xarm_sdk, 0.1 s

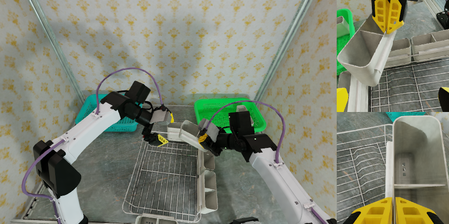R 294 -162 242, 44 64 -62, 88 -46 15, 3. L 306 -26 286, -9 -81 -58, -97 21 -15, 90. Camera -100 -41 810, 70 2 -72, 3 -100 0
right.set_servo_cartesian([294.3, -162.3, 242.3, 166.6, -50.1, 72.6])
right.set_gripper_position(27)
left.set_servo_cartesian([306.3, -26.2, 286.3, -165.5, -53.2, -113.9])
left.set_gripper_position(824)

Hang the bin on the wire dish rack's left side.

right.set_servo_cartesian([270.3, -155.2, 242.9, 167.9, -50.9, 75.5])
right.set_gripper_position(0)
left.set_servo_cartesian([305.6, -33.3, 293.6, -164.9, -57.5, -117.3])
left.set_gripper_position(833)
